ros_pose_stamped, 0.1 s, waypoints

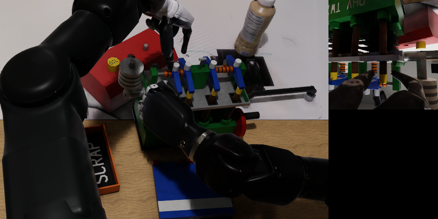R 491 84 153, 89 -18 -43, 20 98 0, 27, tips -1 92 171, -1 139 178, -14 100 120, -32 100 119, -50 103 119. L 564 58 195, -32 -21 -92, 85 -50 -18, 55, tips -2 88 168, -6 155 175, 7 102 116, 26 106 115, 44 111 111. Camera 6 217 759, 60 -17 -78, -7 -98 16
right_pose: {position: {x: 0.4908, y: 0.0838, z: 0.1534}, orientation: {x: 0.083, y: 0.841, z: -0.052, w: 0.531}}
right_gripper: {position: 0.0272}
right_thumb: {thumb_x: -0.0005, thumb_y: 0.0916, thumb_z: 0.1714}
right_index: {index_x: -0.0014, index_y: 0.1393, index_z: 0.1784}
right_middle: {middle_x: -0.0143, middle_y: 0.1000, middle_z: 0.1198}
right_ring: {ring_x: -0.0320, ring_y: 0.0999, ring_z: 0.1194}
right_little: {little_x: -0.0504, little_y: 0.1028, little_z: 0.1187}
left_pose: {position: {x: 0.5636, y: 0.0579, z: 0.1953}, orientation: {x: 0.845, y: 0.498, z: -0.194, w: 0.010}}
left_gripper: {position: 0.0545}
left_thumb: {thumb_x: -0.0015, thumb_y: 0.0884, thumb_z: 0.1676}
left_index: {index_x: -0.0062, index_y: 0.1546, index_z: 0.1749}
left_middle: {middle_x: 0.0073, middle_y: 0.1022, middle_z: 0.1161}
left_ring: {ring_x: 0.0263, ring_y: 0.1063, ring_z: 0.1147}
left_little: {little_x: 0.0442, little_y: 0.1106, little_z: 0.1112}

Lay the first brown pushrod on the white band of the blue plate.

right_pose: {position: {x: 0.4949, y: 0.0820, z: 0.1535}, orientation: {x: 0.082, y: 0.840, z: -0.046, w: 0.535}}
right_gripper: {position: 0.0000}
right_thumb: {thumb_x: -0.0005, thumb_y: 0.0976, thumb_z: 0.1692}
right_index: {index_x: -0.0010, index_y: 0.1327, index_z: 0.1768}
left_pose: {position: {x: 0.5636, y: 0.0580, z: 0.1953}, orientation: {x: 0.845, y: 0.500, z: -0.190, w: 0.011}}
left_gripper: {position: 0.0601}
left_thumb: {thumb_x: -0.0015, thumb_y: 0.0890, thumb_z: 0.1675}
left_index: {index_x: -0.0061, index_y: 0.1541, index_z: 0.1749}
